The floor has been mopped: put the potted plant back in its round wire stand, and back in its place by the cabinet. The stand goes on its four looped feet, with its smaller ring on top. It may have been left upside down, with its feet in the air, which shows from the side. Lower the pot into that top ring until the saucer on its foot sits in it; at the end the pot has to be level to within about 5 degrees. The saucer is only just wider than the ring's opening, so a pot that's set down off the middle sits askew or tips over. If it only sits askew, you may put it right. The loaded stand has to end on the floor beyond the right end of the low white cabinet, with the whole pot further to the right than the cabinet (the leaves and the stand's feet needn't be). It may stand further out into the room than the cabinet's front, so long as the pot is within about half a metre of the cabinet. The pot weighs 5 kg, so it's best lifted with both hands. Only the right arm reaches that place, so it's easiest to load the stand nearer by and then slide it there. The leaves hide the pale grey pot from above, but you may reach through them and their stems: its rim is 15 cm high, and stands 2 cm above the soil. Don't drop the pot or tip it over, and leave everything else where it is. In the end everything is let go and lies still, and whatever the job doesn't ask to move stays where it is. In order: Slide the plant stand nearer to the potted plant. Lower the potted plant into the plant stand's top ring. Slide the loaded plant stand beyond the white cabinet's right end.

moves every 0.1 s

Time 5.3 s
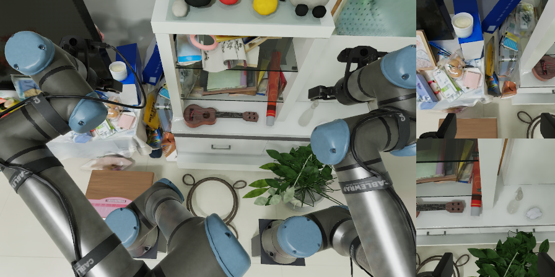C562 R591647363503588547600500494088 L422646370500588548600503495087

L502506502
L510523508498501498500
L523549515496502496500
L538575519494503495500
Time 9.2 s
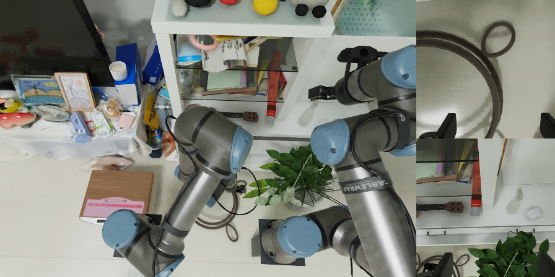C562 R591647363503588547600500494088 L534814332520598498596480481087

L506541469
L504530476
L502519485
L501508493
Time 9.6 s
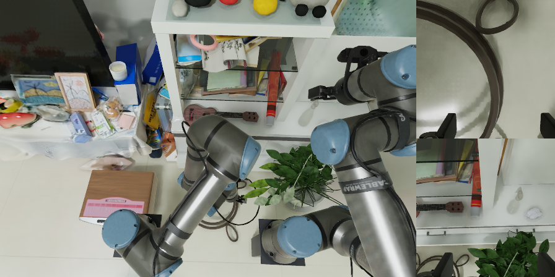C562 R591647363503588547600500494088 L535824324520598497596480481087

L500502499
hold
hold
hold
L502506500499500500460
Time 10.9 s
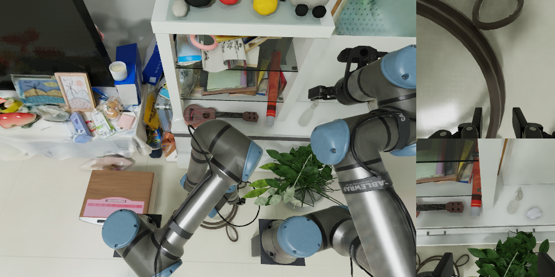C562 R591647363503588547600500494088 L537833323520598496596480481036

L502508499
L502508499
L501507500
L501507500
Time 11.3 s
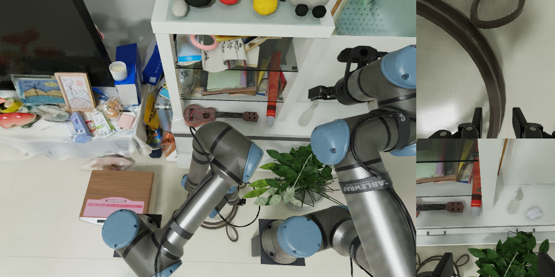C562 R591647363503588547600500494088 L538835323520598496596480481036

L501506499
L501505499
L501504499
L501504500
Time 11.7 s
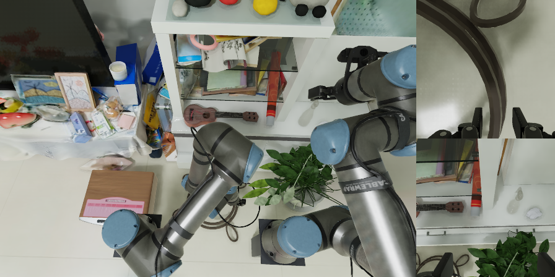C562 R591647363503588547600500494088 L538837323520598496596480481036

L501504500
L501504500
L500503499
L500503499
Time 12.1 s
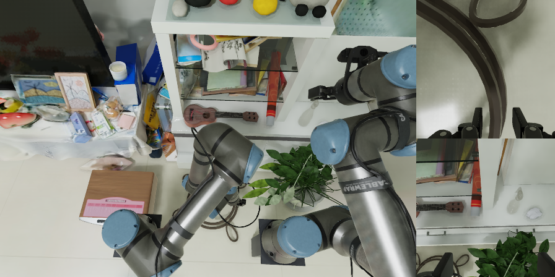C562 R591647363503588547600500494088 L538838323520598496596480481036

L500503499
L501504500
L501504500
L501504500
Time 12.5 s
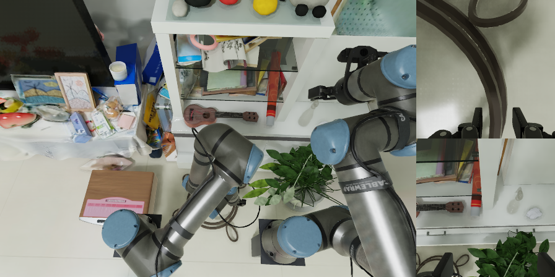C562 R591647363503588547600500494088 L539839323520598496596480481036

L500503499
L500503499
L500503499
L501503499
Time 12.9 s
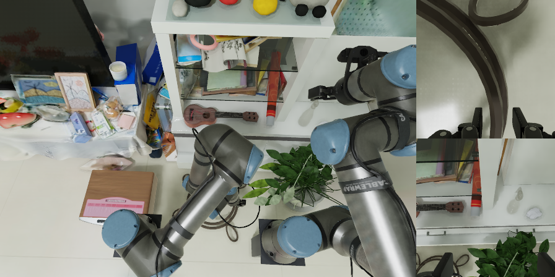C562 R591647363503588547600500494088 L539840323520598496596480481036

hold
hold
hold
hold
L499500500500500500464
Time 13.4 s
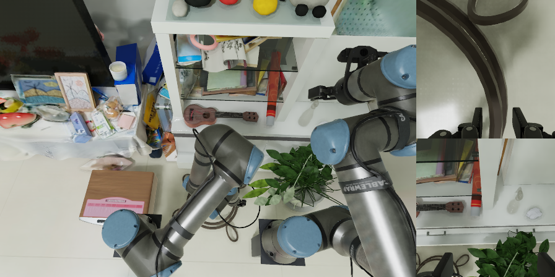C562 R591647363503588547600500494088 L539840323520598496596480481035

L499500500500500500464
L500500500500500500465
L500500500500500500480
L500500500500500500483
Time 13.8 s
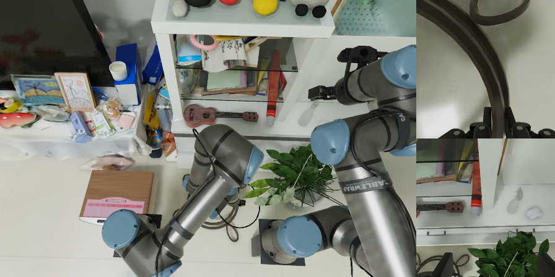C562 R591647363503588547600500494087 L539840323520598496596480481016

L500500500500500500483
L500500500500500500483
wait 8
L505499503500499500490
L511498505500498500490
L515498507500497500490
L516497508500497500490
L516496509500496499490
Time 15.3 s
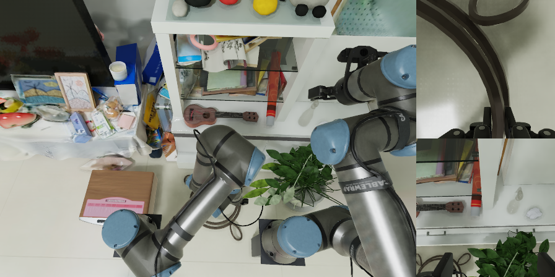C562 R591647363503588547600500494088 L543840325520598496597480484016

L517495509500496499490
L516496508500497499490
L517496507500498500490
L517497506501498500490
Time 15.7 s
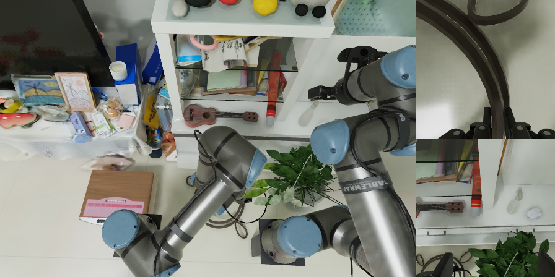C562 R591647363503588547600500494088 L548839327520598497597480488016

L518497506501497500490
L517498506
L517498507500498499490
L518498507500498499490
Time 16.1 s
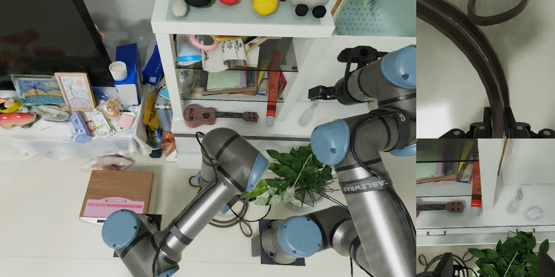C562 R591647363503588547600500494088 L554839329520598498598480491016

L519497507500497499490
L513498504
L513497503
L514498502
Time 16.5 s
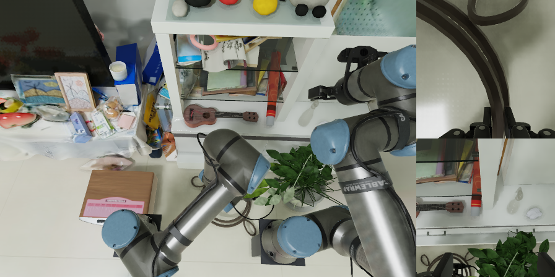C562 R591647363503588547600500494088 L559839330520598498598480493016

L519498502500499500490
L518498502
L518498502
L519497503501499499490
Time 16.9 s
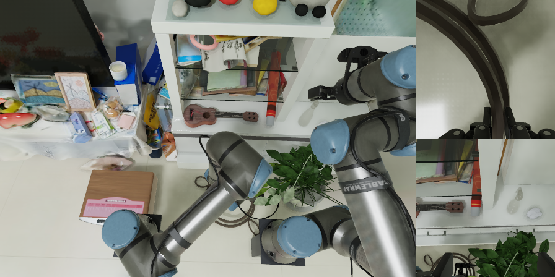C562 R591647363503588547600500494088 L564839331520598498598480494016

L519497503
L513498502
L512499501
L513499500
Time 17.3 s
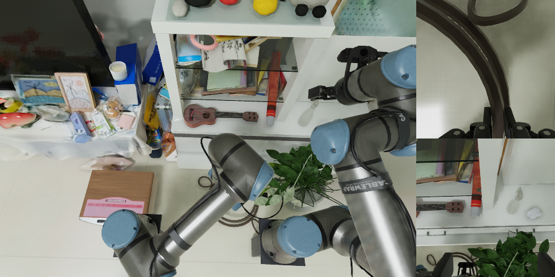C562 R591647363503588547600500494088 L569839331521598499598479495016

L518499499
L517500499500499500490
L517500499
L516500499
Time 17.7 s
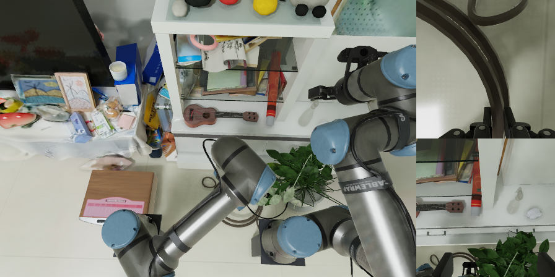C562 R591647363503588547600500494087 L575839331521598499598479496016

L516500499
L512500500
L511500499
L510500498
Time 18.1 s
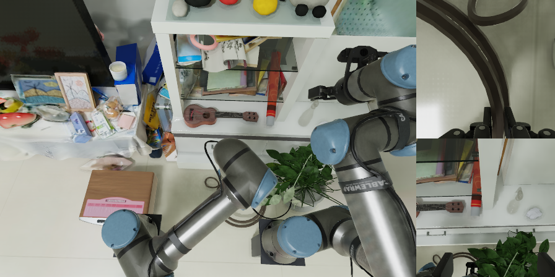C562 R591647363503588547600500494087 L580839331521598499598479496016

L511501498
L510501499
L509501499
L508500498
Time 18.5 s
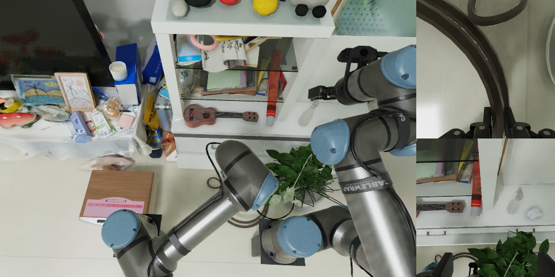C562 R591647363503588547600500494087 L583839330521598499598479496016

L507500498
L507500499
L507500499
L506500499
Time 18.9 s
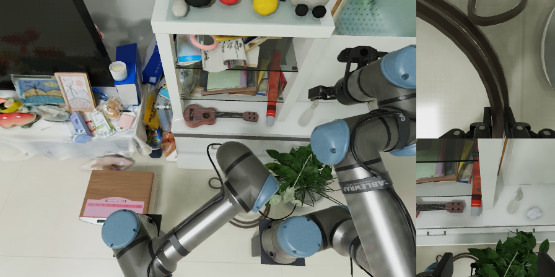C562 R591647363503588547600500494087 L585840330521598499598479496016

L505500499
L504500500
L504500500
L504500500
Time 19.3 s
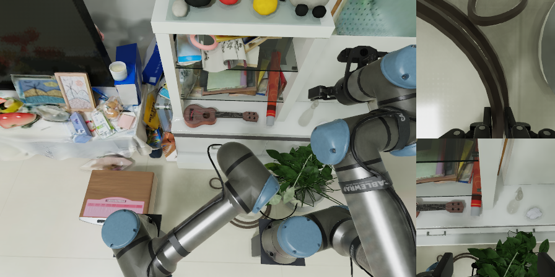C562 R591647363503588547600500494087 L587840330521598499598479496016

L504500499
L504500499
L503499499
L503499500
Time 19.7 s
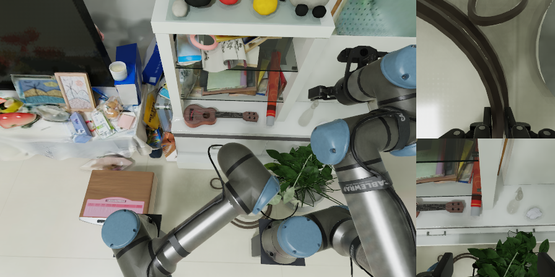C562 R591647363503588547600500494087 L588840329521598499598479496016

L503499500
L504500500500499500490
L504500500
L504500499
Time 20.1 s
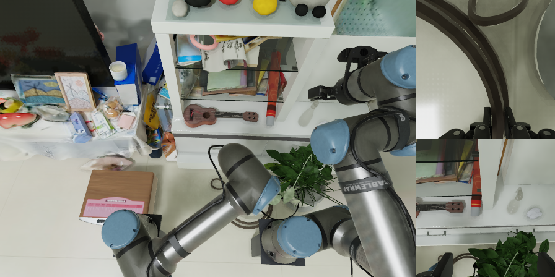C562 R591647363503588547600500494087 L589840329520598499598480496016

L503499499
L503500499
L502500500
hold
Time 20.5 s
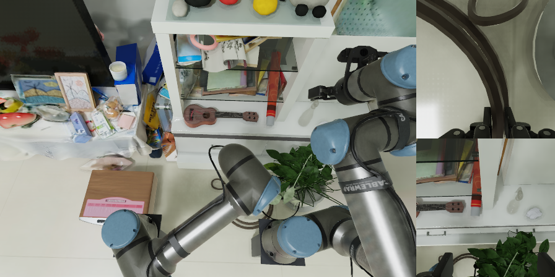C562 R591647363503588547600500494087 L589840329520598499598480496016

hold
hold
L501499500500500500514
L501499500500500500514
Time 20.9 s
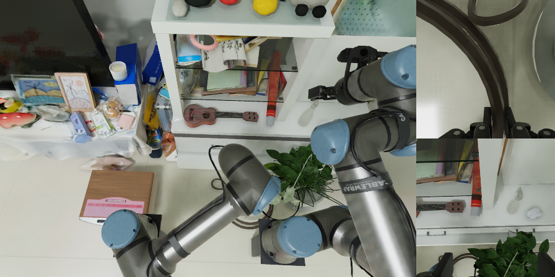C562 R591647363503588547600500494087 L590840329520598499598480496019

L500499500500500500514
L500499501500500500507
hold
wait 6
L500494500
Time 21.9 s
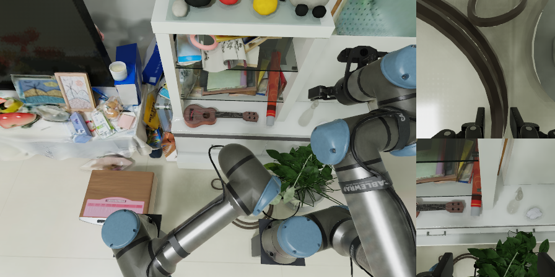C562 R591647363503588547600500494087 L590840329520598499598480496030

L499488500
L499484500
L499484500
L499484500
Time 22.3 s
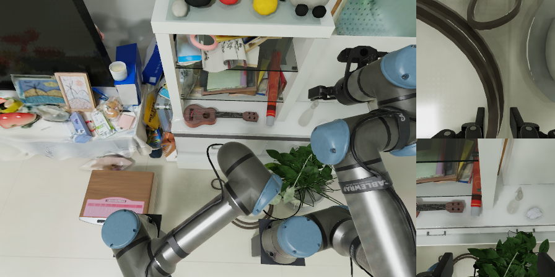C562 R591647363503588547600500494087 L590834329520598499598480496030

L499483500
L499485500
L501486501
L503486502
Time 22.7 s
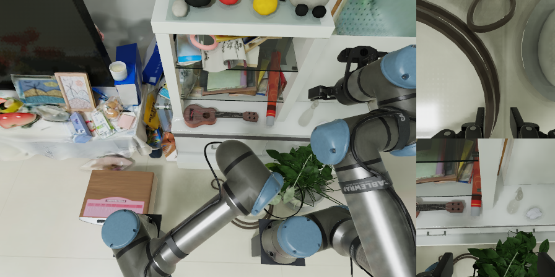C562 R591647363503588547600500494087 L590829330520598499598480496030

L505485503
L505485503
L505485503
L505485503
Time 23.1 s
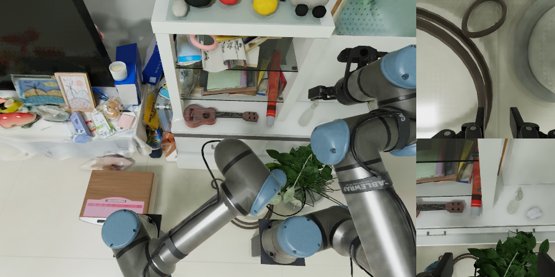C562 R591647363503588547600500494087 L592823331520598499598480496030

L504487503500499500500
L506489504
L509491506
L512491507500499500500
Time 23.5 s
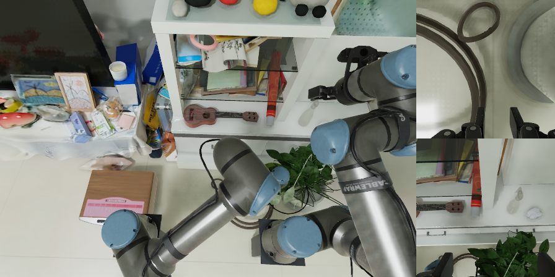C562 R591647363503588547600500494087 L594819332520598499598480497030

L512490508
L512490507
L512490507500499500500
L511492506
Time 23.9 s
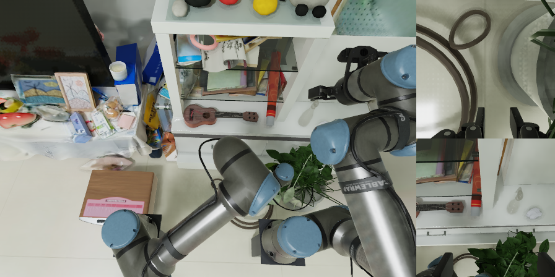C562 R591647363503588547600500494087 L598816335520598500598480499030

L511492506
L511492507500499500500
L513491508
L513491508
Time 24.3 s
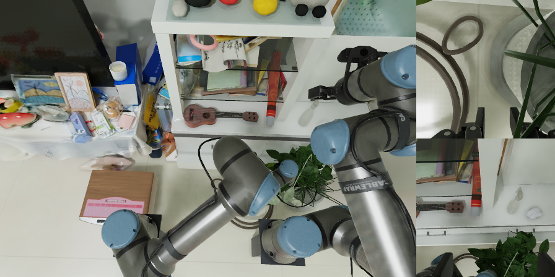C562 R591647363503588547600500494087 L602813338520598500598480500030

L513491508500499500500
L512491507
L511492506
L511493506500499500500
